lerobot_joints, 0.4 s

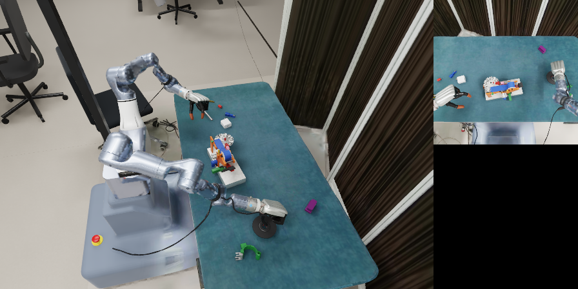R joints 62 -91 -6 -51 -13 41 -46, 556 -374 53, 0 0 -100, 100 5 0, 52, tips -24 91 116, -39 133 135, -34 77 77, -48 82 64, -65 80 58. L joints -26 -78 -9 -59 127 89 -50, 313 197 208, -24 -79 -56, 65 -56 51, 66, tips -3 86 130, 11 139 149, 13 82 71, 32 78 72, 49 80 66. Camera 225 -829 1142, 12 65 -75, 98 -19 -1
{"right_j1.pos": 62.0, "right_j2.pos": -90.6, "right_j3.pos": -6.3, "right_j4.pos": -51.4, "right_j5.pos": -13.1, "right_j6.pos": 40.9, "right_j7.pos": -46.5, "right_grip.pos": 49, "right_thumb_x.pos": -24.4, "right_thumb_y.pos": 90.9, "right_thumb_z.pos": 115.8, "right_index_x.pos": -39.4, "right_index_y.pos": 132.9, "right_index_z.pos": 134.6, "right_middle_x.pos": -34.3, "right_middle_y.pos": 77.5, "right_middle_z.pos": 77.2, "right_ring_x.pos": -47.5, "right_ring_y.pos": 81.6, "right_ring_z.pos": 64.4, "right_little_x.pos": -65.3, "right_little_y.pos": 80.3, "right_little_z.pos": 58.2, "left_j1.pos": -26.5, "left_j2.pos": -78.2, "left_j3.pos": -9.3, "left_j4.pos": -58.8, "left_j5.pos": 126.8, "left_j6.pos": 88.7, "left_j7.pos": -49.8, "left_grip.pos": 63, "left_thumb_x.pos": -3.4, "left_thumb_y.pos": 86.0, "left_thumb_z.pos": 129.5, "left_index_x.pos": 10.9, "left_index_y.pos": 139.1, "left_index_z.pos": 148.6, "left_middle_x.pos": 13.1, "left_middle_y.pos": 81.6, "left_middle_z.pos": 71.5, "left_ring_x.pos": 32.4, "left_ring_y.pos": 78.4, "left_ring_z.pos": 72.2, "left_little_x.pos": 49.3, "left_little_y.pos": 80.3, "left_little_z.pos": 65.6}

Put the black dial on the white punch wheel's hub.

{"right_j1.pos": 61.4, "right_j2.pos": -92.4, "right_j3.pos": -6.5, "right_j4.pos": -48.8, "right_j5.pos": -14.0, "right_j6.pos": 40.0, "right_j7.pos": -45.9, "right_grip.pos": 48, "right_thumb_x.pos": -24.4, "right_thumb_y.pos": 90.9, "right_thumb_z.pos": 115.8, "right_index_x.pos": -39.4, "right_index_y.pos": 132.8, "right_index_z.pos": 134.6, "right_middle_x.pos": -34.2, "right_middle_y.pos": 77.5, "right_middle_z.pos": 77.0, "right_ring_x.pos": -47.5, "right_ring_y.pos": 81.6, "right_ring_z.pos": 64.4, "right_little_x.pos": -65.3, "right_little_y.pos": 80.3, "right_little_z.pos": 58.2, "left_j1.pos": -26.5, "left_j2.pos": -78.2, "left_j3.pos": -9.3, "left_j4.pos": -58.8, "left_j5.pos": 126.8, "left_j6.pos": 88.7, "left_j7.pos": -49.8, "left_grip.pos": 67, "left_thumb_x.pos": -3.4, "left_thumb_y.pos": 86.0, "left_thumb_z.pos": 129.5, "left_index_x.pos": 10.9, "left_index_y.pos": 139.0, "left_index_z.pos": 148.6, "left_middle_x.pos": 13.1, "left_middle_y.pos": 81.6, "left_middle_z.pos": 71.5, "left_ring_x.pos": 32.4, "left_ring_y.pos": 78.4, "left_ring_z.pos": 72.2, "left_little_x.pos": 49.3, "left_little_y.pos": 80.3, "left_little_z.pos": 65.6}
